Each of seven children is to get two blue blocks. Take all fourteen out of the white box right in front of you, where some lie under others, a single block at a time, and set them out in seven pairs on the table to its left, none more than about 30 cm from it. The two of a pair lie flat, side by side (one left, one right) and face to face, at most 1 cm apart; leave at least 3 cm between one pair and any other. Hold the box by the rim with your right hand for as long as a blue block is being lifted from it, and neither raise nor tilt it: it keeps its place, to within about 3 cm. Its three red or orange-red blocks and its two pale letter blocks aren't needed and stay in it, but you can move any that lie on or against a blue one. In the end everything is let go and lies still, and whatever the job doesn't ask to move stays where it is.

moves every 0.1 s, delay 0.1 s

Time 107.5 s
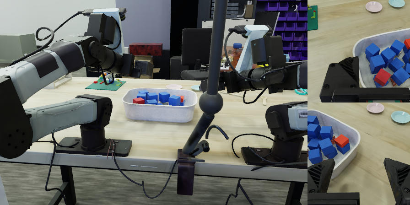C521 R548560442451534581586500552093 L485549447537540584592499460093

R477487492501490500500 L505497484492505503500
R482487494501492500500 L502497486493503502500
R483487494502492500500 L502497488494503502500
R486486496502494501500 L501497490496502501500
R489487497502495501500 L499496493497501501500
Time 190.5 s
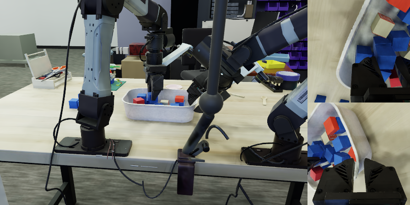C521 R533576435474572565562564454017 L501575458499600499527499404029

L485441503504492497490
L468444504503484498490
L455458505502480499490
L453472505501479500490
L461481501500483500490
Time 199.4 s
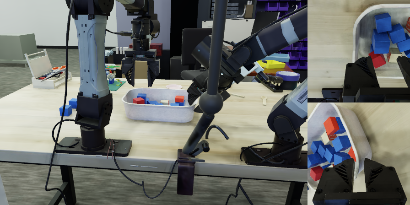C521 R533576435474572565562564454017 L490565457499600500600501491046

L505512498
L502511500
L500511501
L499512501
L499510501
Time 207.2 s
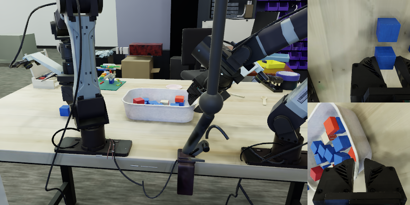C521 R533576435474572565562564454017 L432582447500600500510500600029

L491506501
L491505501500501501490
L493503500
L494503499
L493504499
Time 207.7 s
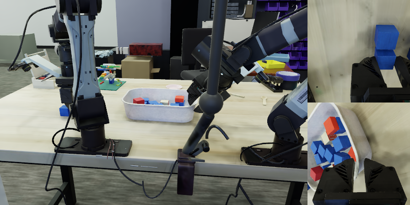C521 R533576435474572565562564454017 L430584448500600500509500600029

L494503498
L496502498
L497500498
L498500498
L498500498
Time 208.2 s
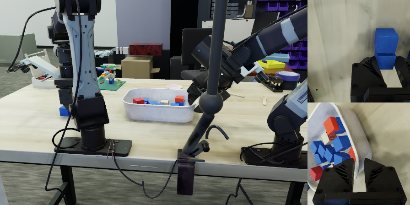C521 R533576435474572565562564454017 L429585448500600501509500600029

L498500498
L498499497
L498499497
L498499497
L498500497
L498499497
L499499498
L499500498
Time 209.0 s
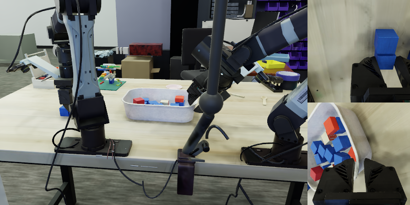C521 R533576435474572565562564454017 L429585448500600501510499600029

L499499498
L499499498499501500525
L499500498499501500525
L499499498499501500518
L499499498
L499499498
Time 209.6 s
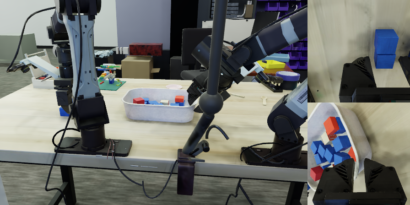C521 R533576435474572565562564454017 L429585448500600501510499599053

L499499498
L499483501501500501500
L499467504503500503500
L506453509504505503500
L512445514505511504500
L523454515502518502491
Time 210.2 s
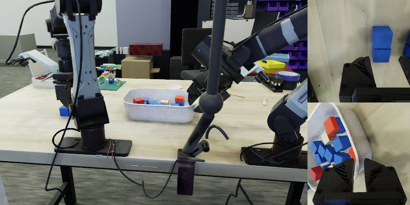C521 R533576435474572565562564454017 L429576451498600504513497599053

L530466514498522500491
L535479513495524499494
L537487514494524499500
L539492515495524499500
L540493515497524500500
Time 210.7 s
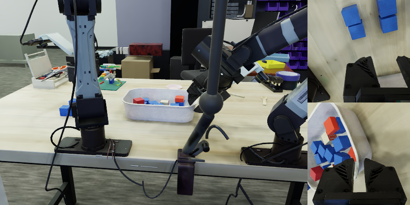C521 R533576435474572565562564454017 L443568458500600501543499590044

L527492510499517500500
L528493510500517501500
L531494511500518501500
L526495510500514501500
L531495510501517501500
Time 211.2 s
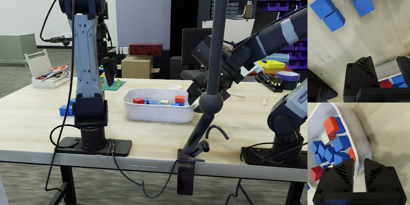C521 R533576435474572565562564454017 L455567462500600499562500578044

L533495509501518501500
L526494508501514501500
L532494508501517500500
L535495507501518500500
L529495505501515500500
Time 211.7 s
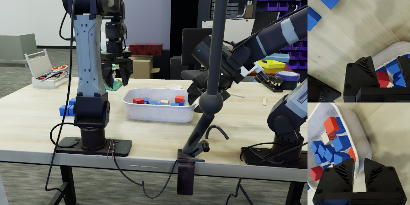C521 R533576435474572565562564454017 L467567465500600499577500563044

L535495504501517500500
L537495502501517500500
L531494503502514500500
L535495500502516500500
L537495498501518500500
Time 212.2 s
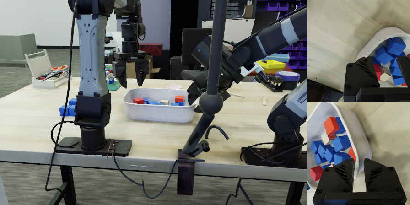C521 R533576435474572565562564454017 L481567465500600499589500545044

L532495500501515500500
L536495497501517500500
L537495494501517500500
L532495494501515500500
L535495492501517500500
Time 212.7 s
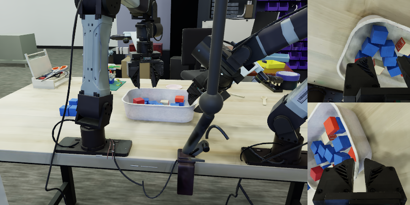C521 R533576435474572565562564454017 L495567463500600499597500525044

L537496489501517500500
L533495491501515500500
L535496488501516500500
L536496486501517500500
L531497487501515500500
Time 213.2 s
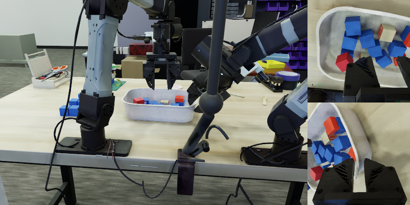C521 R533576435474572565562564454017 L508567458500600499600500503044

L531503486501515499500
L527507487501514499500
L526510489502512499500
L519509493502509499500
L513513495501504499500
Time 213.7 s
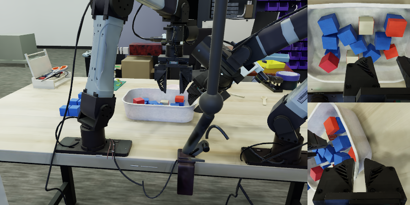C521 R533576435474572565562564454017 L519569452500600499599500485044

L508515498
L506516499501499500500
L506514499
L505511502
L503509504
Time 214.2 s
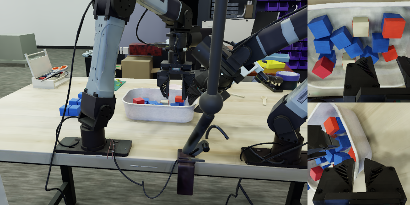C521 R533576435474572565562564454017 L520574451500600499598500483044

L501509505
L500509506501498500500
L500508505
L500506505
L500504504
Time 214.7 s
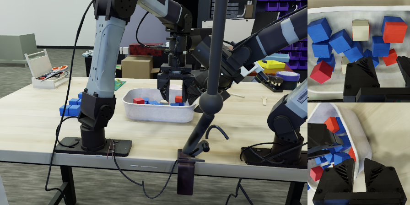C521 R533576435474572565562564454017 L520577451500600499599500483044

L500503503
L500502502
L500502502
L500502501
L500502501
L500502501
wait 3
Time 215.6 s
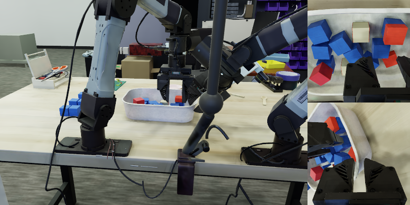C521 R533576435474572565562564454017 L520577452500600500599500483044

hold
hold
hold
hold
hold
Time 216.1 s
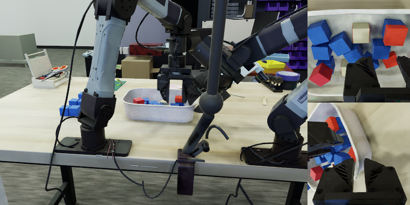C521 R533576435474572565562564454017 L520577452500600500599500484044

hold
L500504500
L500509499
L500508499
L501509500
L502507501
L502507501
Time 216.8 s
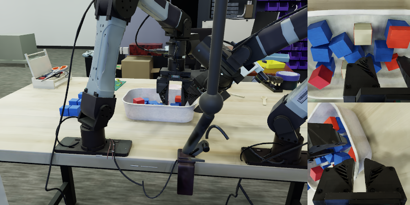C521 R533576435474572565562564454017 L520581452499600499599501484044

L502508501
L502508501
L502507501
L502506501
L502503502
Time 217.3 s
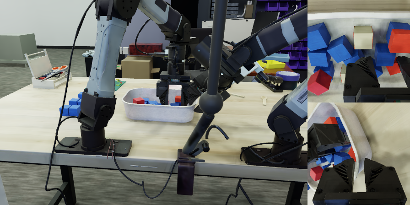C521 R533576435474572565562564454017 L520584451499600499599501484044

L502501501
hold
hold
hold
L501500500500500499473
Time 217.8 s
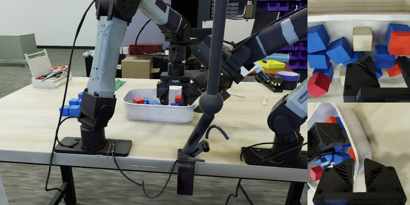C521 R533576435474572565562564454017 L520584452500600500599500484044

L501499500500500499473
L501499500500500499486
L501499500500500499489
L501499500500500499489
L501499500500500499489
L502483501501500498490
L504467503503500497490
L503450502503500496490
